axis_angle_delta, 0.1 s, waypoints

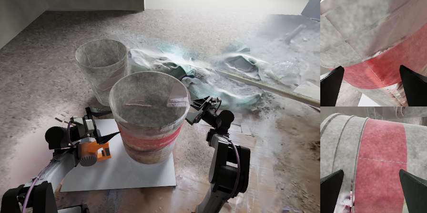R 447 -174 251, 61 78 10, 1 12 -99, 87. L 329 128 277, 38 -92 10, -82 -39 -42, 87. Camera -45 -58 849, 63 0 -77, 4 -100 3

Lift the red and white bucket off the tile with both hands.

right position: -3.1 1.0 3.5; rotation: -0.28 -0.41 0.87 7.6
left position: 0.2 -3.9 5.1; rotation: -0.22 -0.93 -0.30 8.8
